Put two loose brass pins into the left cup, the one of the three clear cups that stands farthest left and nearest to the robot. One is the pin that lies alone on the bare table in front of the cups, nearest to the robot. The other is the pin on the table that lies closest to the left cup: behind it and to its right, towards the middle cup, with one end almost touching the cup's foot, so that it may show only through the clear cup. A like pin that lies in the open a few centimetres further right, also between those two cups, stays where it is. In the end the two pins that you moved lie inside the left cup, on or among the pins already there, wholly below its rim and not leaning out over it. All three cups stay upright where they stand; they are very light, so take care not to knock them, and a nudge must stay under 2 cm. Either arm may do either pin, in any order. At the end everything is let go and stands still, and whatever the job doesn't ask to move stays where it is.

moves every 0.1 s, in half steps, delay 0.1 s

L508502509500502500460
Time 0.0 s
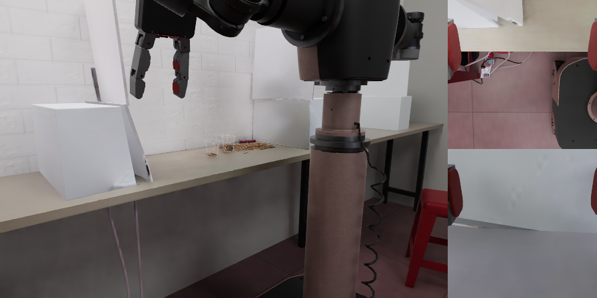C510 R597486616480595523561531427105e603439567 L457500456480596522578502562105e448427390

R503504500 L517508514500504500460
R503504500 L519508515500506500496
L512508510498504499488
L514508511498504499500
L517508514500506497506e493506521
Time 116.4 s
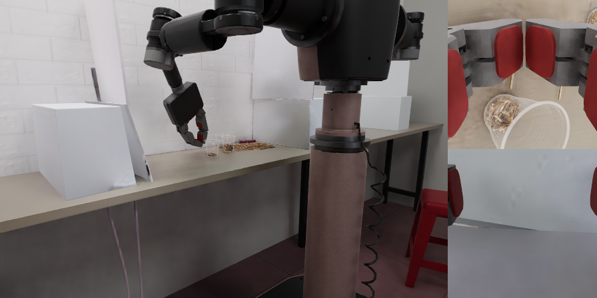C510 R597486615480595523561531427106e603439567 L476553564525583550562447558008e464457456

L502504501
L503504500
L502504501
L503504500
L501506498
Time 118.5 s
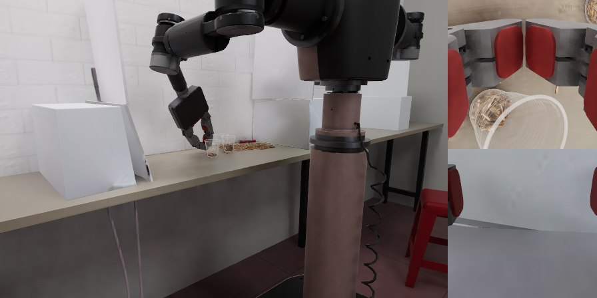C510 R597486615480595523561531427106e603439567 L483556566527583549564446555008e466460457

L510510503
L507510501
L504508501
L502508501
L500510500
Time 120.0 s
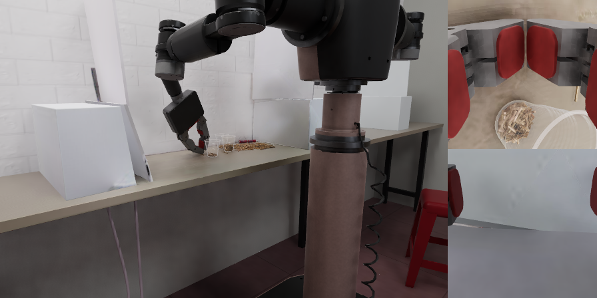C510 R597486615480595523561531427106e603439567 L477560564527582550565446554008e467463457

L480500483e489496491
L480500483e491498492
L483500483e486500489
L482502480e483500483
L484500482
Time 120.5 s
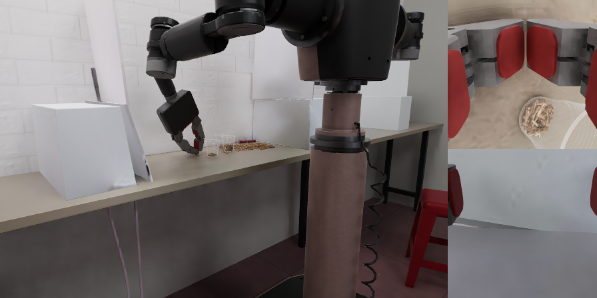C510 R597486615480595523561531427106e603439567 L472560560527582550565446554008e462462454

L484500482
L482500478
L485500480
L487500481
L485500480
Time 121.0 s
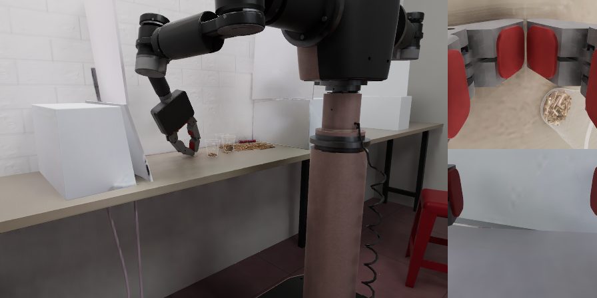C510 R597486615480595523561531427106e603439567 L468560555527582550565446554008e457462448

L484502482
L490502490
L492500491
L492500488
L495500491
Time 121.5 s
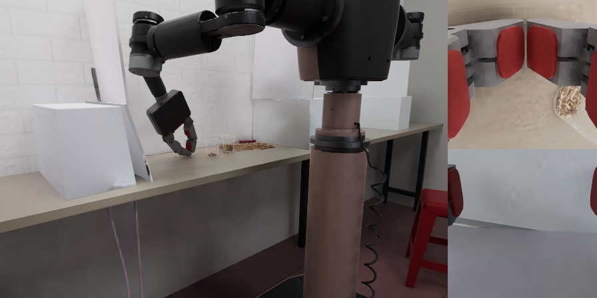C510 R597486615480595523561531427106e603439567 L465560552527582550564446554008e454461445

L498492496
L498484499
L494480498
L490478497
L491486495
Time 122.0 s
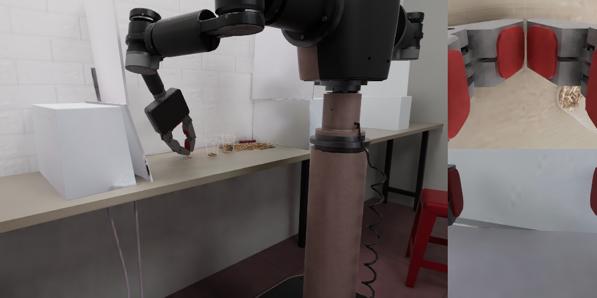C510 R597486615480595523561531427106e603439567 L464558550527583549565447554008e453460443

L494494498
L495498496
L497498497
L497498497
L497498497
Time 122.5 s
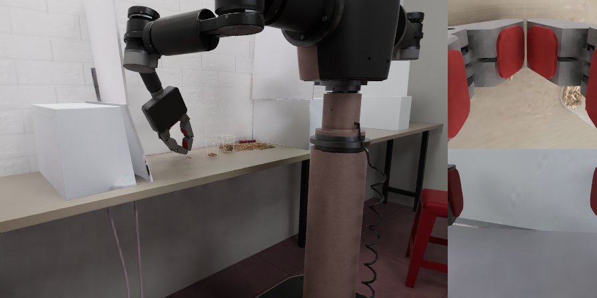C510 R597486615480595523561531427106e603439567 L462557549526583549565447555008e452459443

L497496497
L497496497
L497498497
L497498497
L497498497
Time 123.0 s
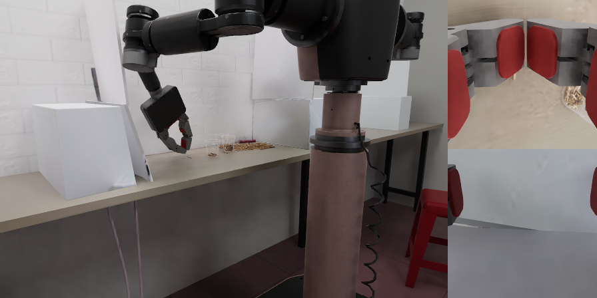C510 R597486615480595523561531427106e603439567 L461556548526583549565447555008e452459442

L497498497
L497496497
hold
hold
hold
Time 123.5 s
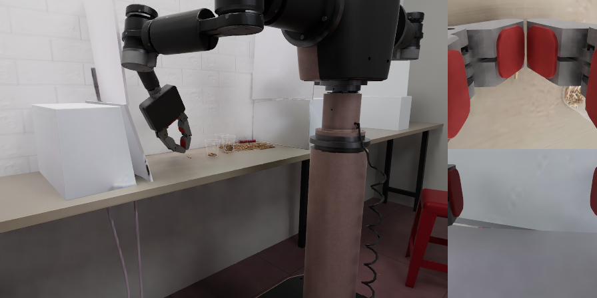C510 R597486615480595523561531427106e603439567 L460556547526583549565447555008e451458441

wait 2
L501500498503500505531
L501498498508500512531
L503496497515500520511
L504496495518498525500
L502500488515498526500
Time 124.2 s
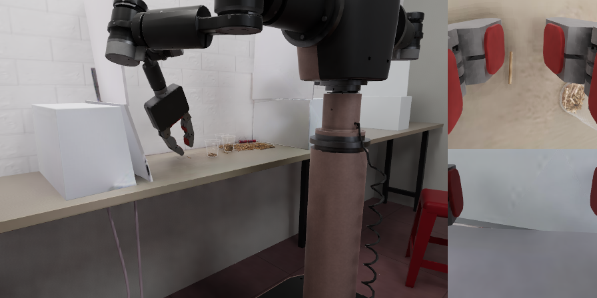C510 R597486615480595523561531427106e603439567 L461554548517581557569450551034e447456433

L508498491512502517508
L509500492512502517500
L505498497510500513506
L510498498513500519500
L507500495520496527500
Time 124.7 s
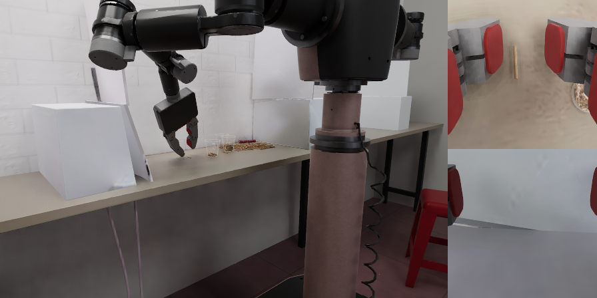C510 R597486615480595523561531427106e603439567 L461552548500574567578458546031e444464421

L515498497524498528506
L514504493521498528500
L514504493520498529500
L514506493521498528507
L515506494521498528500
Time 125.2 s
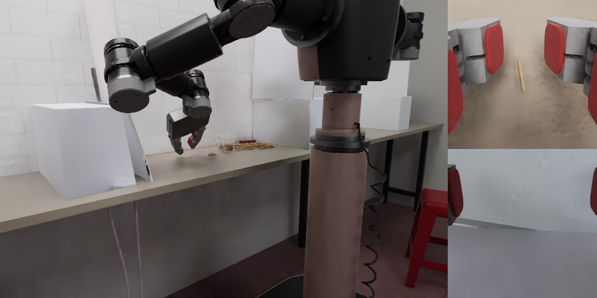C510 R597486615480595523561531427106e603439567 L464552546480556581587472541039e451485413

L512510492518496528500
L512510495510498516507
L510510498511500515500
L506504499516498521500
L508508496512498517507
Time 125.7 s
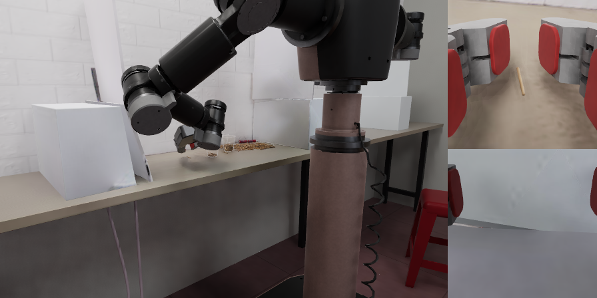C510 R597486615480595523561531427106e603439567 L464553546469540586590482540034e459497411

L508508496510500516500
L504504498512500517500
L507504498513498519508
L506504499508498512500
L510506500508500512500
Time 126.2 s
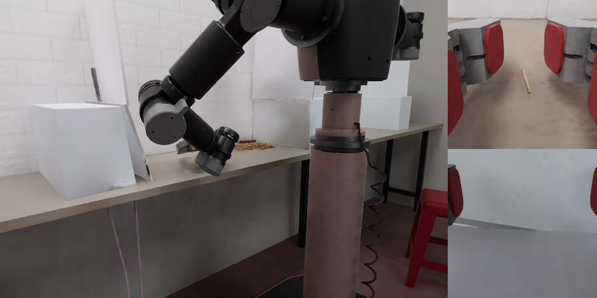C510 R597486615480595523561531427106e603439567 L466555545462525589591493540027e467504413

L506504499513500516508
L506506499512498517500
L506506499508498512500
L507504501505500507511
L506504499503500505500
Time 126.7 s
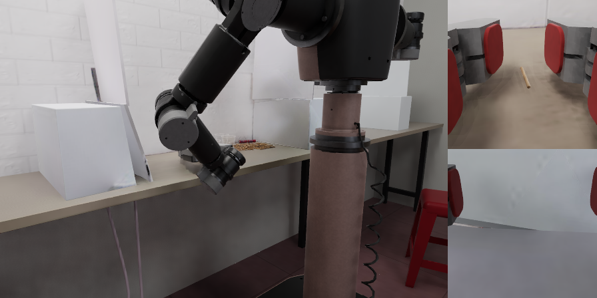C510 R597486615480595523561531427106e603439567 L466555545459512590591500542039e473508416

L506504499503500505500
L506504499502500504510
hold
hold
L500500500500500500511
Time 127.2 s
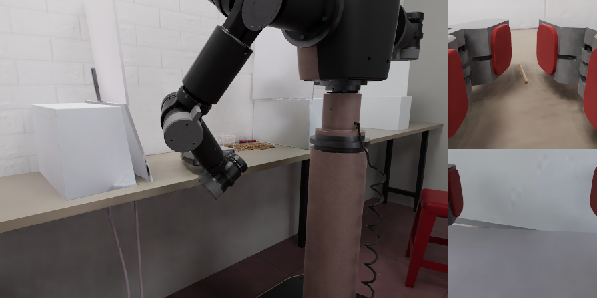C510 R597486615480595523561531427106e603439567 L466555545458509590591502542033e475510418

hold
hold
L500500500500500500511
hold
hold
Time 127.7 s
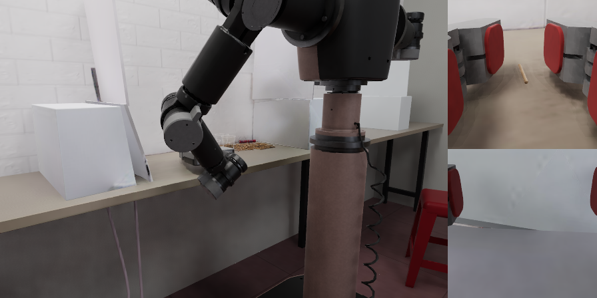C510 R597486615480595523561531427106e603439567 L466555545458509590591502542032e475510418

L500500500500500500508
hold
hold
L500500500500500500509
hold
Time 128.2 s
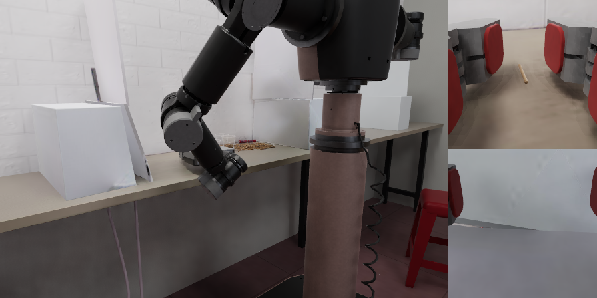C510 R597486615480595523561531427106e603439567 L466555545458509590591502542039e475510418

hold
L500500500500500500508
hold
hold
L500500500500500500511
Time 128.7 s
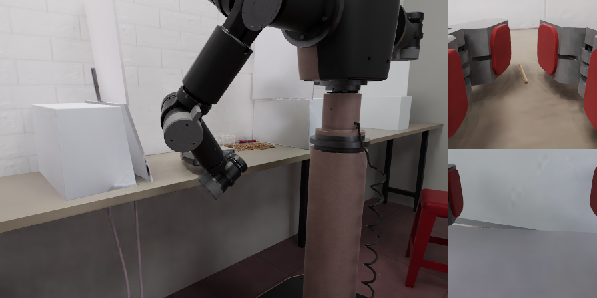C510 R597486615480595523561531427106e603439567 L466555545458509590591502542033e475510418

hold
hold
L500500500500500500508
hold
hold
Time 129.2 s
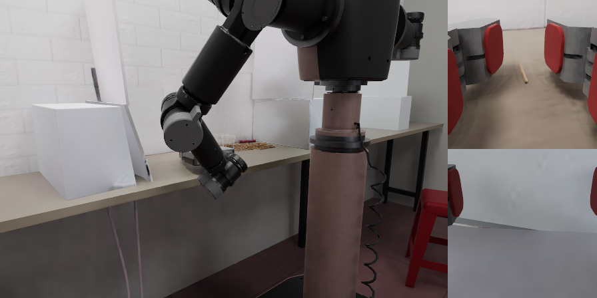C510 R597486615480595523561531427106e603439567 L466555545458509590591502542028e475510418

L500500500500500500508
hold
hold
L500500500500500500510
hold
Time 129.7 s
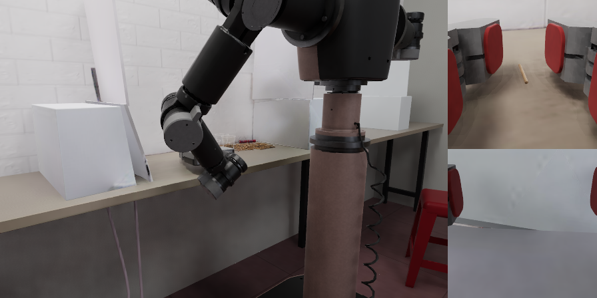C510 R597486615480595523561531427106e603439567 L466555545458509590591502542039e476510418

hold
L500502500500500500511
L500500500
hold
L500500500500500500509
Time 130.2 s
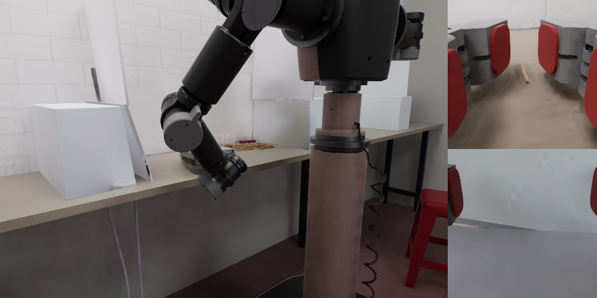C510 R597486615480595523561531427106e603439567 L466556545458509590591502542040e476510418

hold
hold
L500500500500500500511
hold
hold
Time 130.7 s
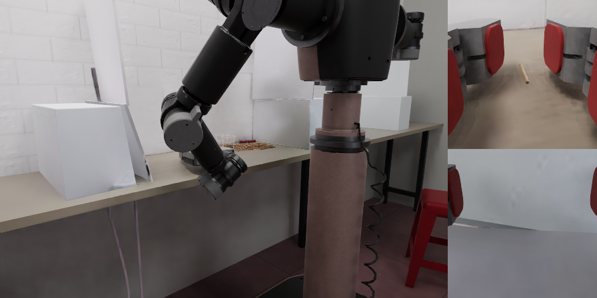C510 R597486615480595523561531427106e603439567 L466556545458509590591502542028e476510418

L500500500500500500509
hold
hold
L500500500500500500511
hold
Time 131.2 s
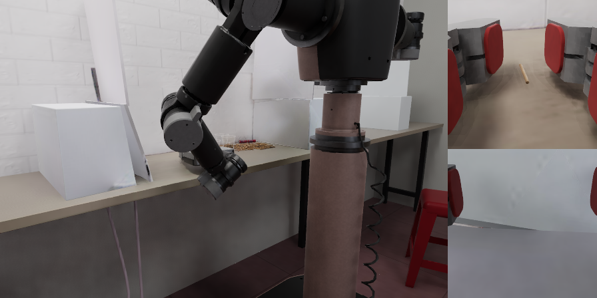C510 R597486615480595523561531427106e603439567 L466556545458509590591502542038e476510418

hold
L500500500500500500510
hold
hold
L502500501500500500510
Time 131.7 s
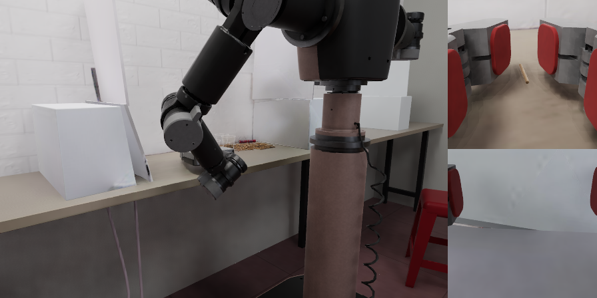C510 R597486615480595523561531427106e603439567 L466556545458509590591502542039e476510418

hold
hold
L500500500500500500511
hold
hold
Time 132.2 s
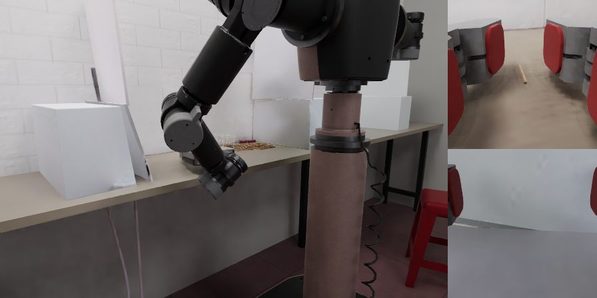C510 R597486615480595523561531427106e603439567 L467555545458509590591502542033e476510418

L500500500500500500511
hold
hold
L500500500500500500510
hold
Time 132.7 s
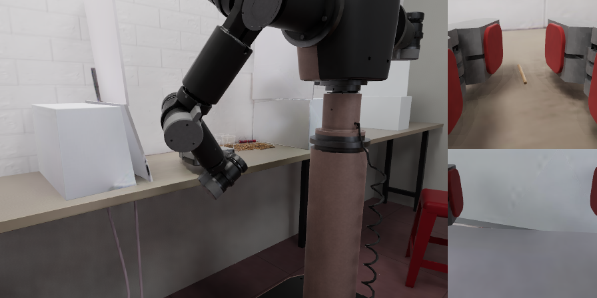C510 R597486615480595523561531427106e603439567 L467555545458509590591502542038e476510418

hold
L500500500500500500511
hold
hold
L500500500500500500510
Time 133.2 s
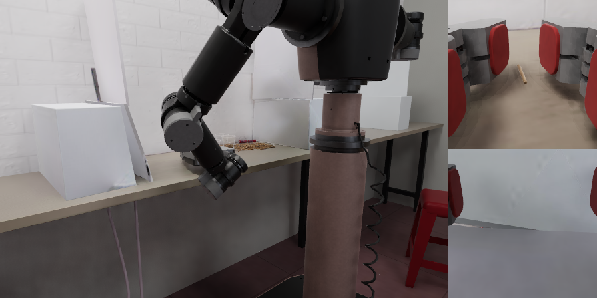C510 R597486615480595523561531427106e603439567 L467555545458509590591502542034e476510418

hold
hold
L500500500500500500510
hold
hold
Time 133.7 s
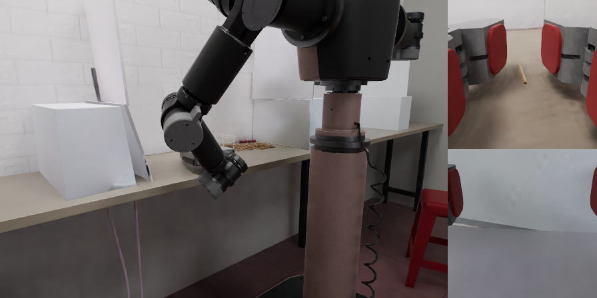C510 R597486615480595523561531427106e603439567 L467555545458509590591502542033e476510418

L500500500500500500508
hold
hold
L498500499500500500509
hold
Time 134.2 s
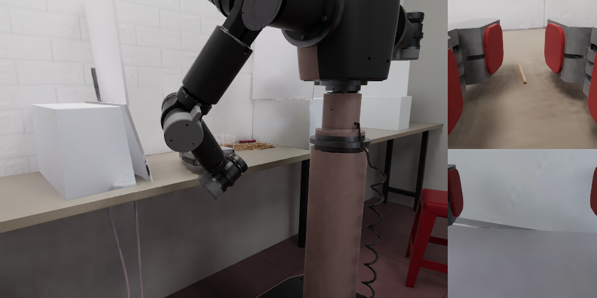C510 R597486615480595523561531427106e603439567 L467555545458509590591502542035e476510418

hold
L500500500500500500510
hold
hold
L500500500500500500510
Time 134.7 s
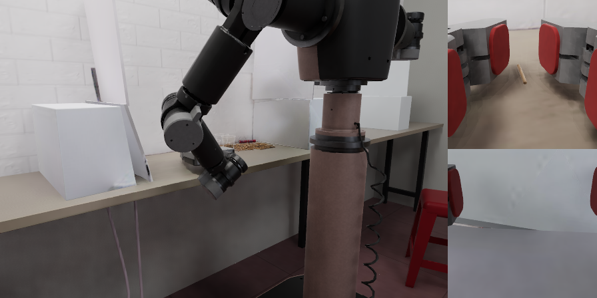C510 R597486615480595523561531427106e603439567 L467555545458509590591502542034e476510418

hold
hold
L500500500500500500510
hold
L500502500
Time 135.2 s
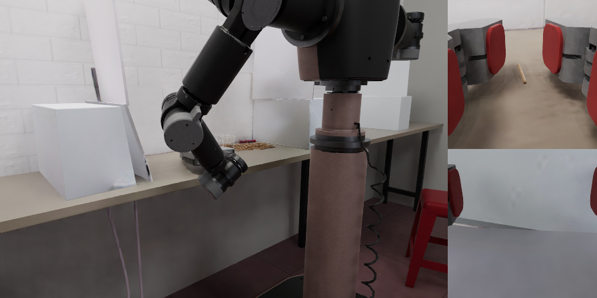C510 R597486615480595523561531427106e603439567 L467555545458509590591502542027e476510418

L502506501500496500511
L500506500
L504504501500496500500
L500506500500496500511
L502504501500496500500
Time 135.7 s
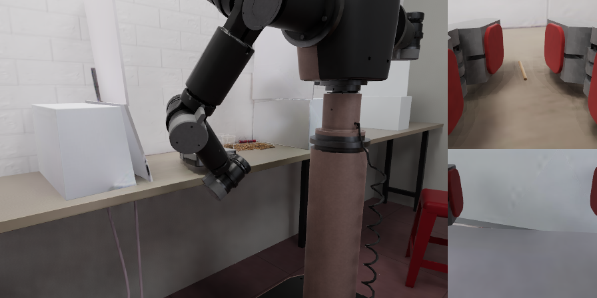C510 R597486615480595523561531427106e603439567 L467557545456509589590502544038e478511419

L500504500
L500506500500498500511
L500506500
L502504501
L500504500500500500510
